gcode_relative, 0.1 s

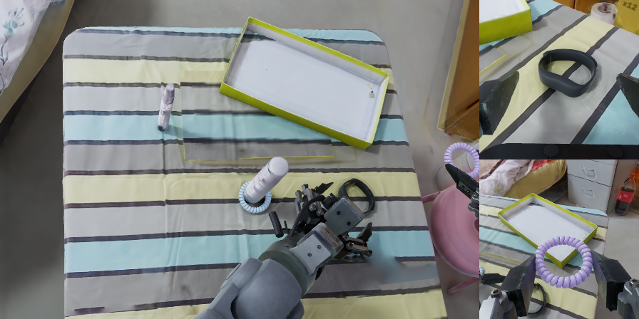R 369 -269 208, 80 33 -50, 38 -92 0, 53. L 359 -164 35, 54 -68 -49, -78 -63 1, 88. Camera 140 201 850, 34 -21 -92, -8 -98 19

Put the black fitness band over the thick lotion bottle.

T1 G91 G1 X0.0 Y0.0 Z0.0 A0.0 B0.0 C0.0 S42.3
T2 G91 G1 X3.2 Y-3.3 Z-5.5 A0.0 B0.0 C0.0 S88.2
